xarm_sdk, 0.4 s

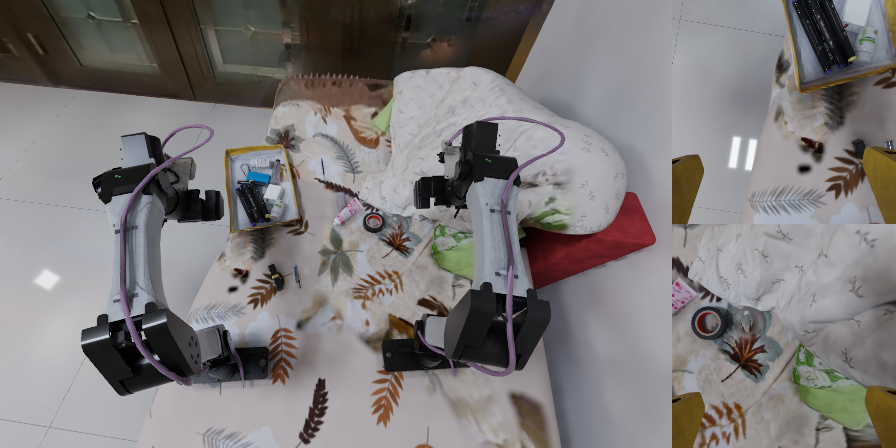R 285 -280 229, 46 -3 -89, -3 -100 1, 93. L 276 275 234, 45 -1 -90, 2 -100 2, 94. Camera -179 -8 868, 54 -3 -84, -5 -100 0
right.set_servo_cartesian([285.2, -279.8, 228.8, 179.2, -27.7, -1.5])
right.set_gripper_position(840)
left.set_servo_cartesian([275.5, 274.6, 233.7, 178.7, -26.4, 1.5])
left.set_gripper_position(847)

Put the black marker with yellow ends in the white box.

right.set_servo_cartesian([282.1, -275.0, 234.5, 179.9, -28.3, -1.0])
right.set_gripper_position(850)
left.set_servo_cartesian([275.6, 274.8, 233.8, 178.8, -26.5, 1.4])
